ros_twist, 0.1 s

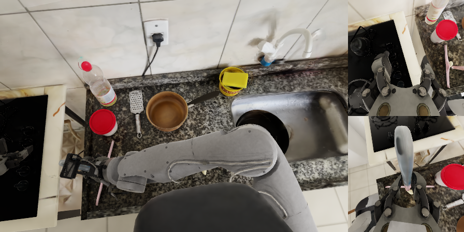R 319 315 170, 22 80 -56, 96 -27 -2, 24. L 409 524 211, 74 -19 -65, -25 -97 0, 78. Camera 185 21 908, 36 -4 -93, -12 -99 0

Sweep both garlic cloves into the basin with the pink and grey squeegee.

right_twist: {linear: {x: -0.006, y: -0.150, z: 0.002}, angular: {x: 0.03, y: 0.02, z: -0.25}}
right_gripper: {position: 0.000}
left_twist: {linear: {x: 0.000, y: 0.000, z: 0.000}, angular: {x: 0.00, y: 0.00, z: 0.00}}
left_gripper: {position: 0.079}
